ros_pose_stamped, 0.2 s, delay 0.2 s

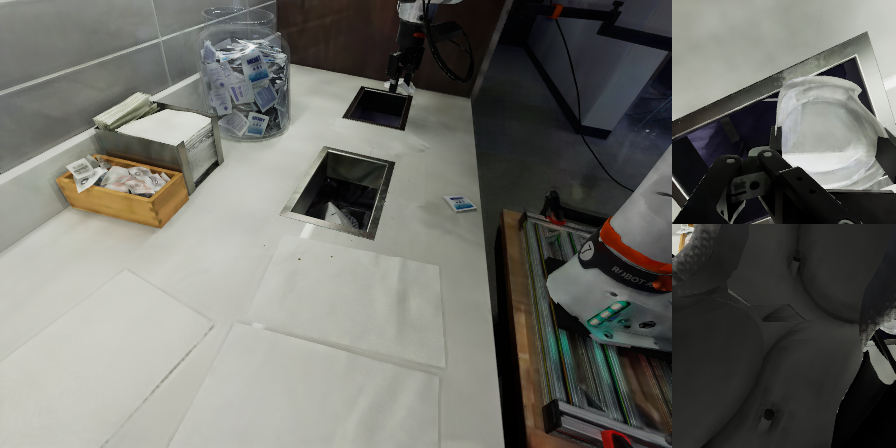R 480 -466 94, 2 -2 -100, 37 93 -1, 68. Camera 373 508 419, 18 -72 -67, -94 -32 9
pose: {position: {x: 0.4802, y: -0.4663, z: 0.0939}, orientation: {x: 0.190, y: 0.982, z: -0.009, w: 0.013}}
gripper: {position: 0.0684}

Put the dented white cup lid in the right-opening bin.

pose: {position: {x: 0.5427, y: -0.5363, z: 0.0285}, orientation: {x: 0.142, y: 0.990, z: -0.002, w: 0.001}}
gripper: {position: 0.0450}
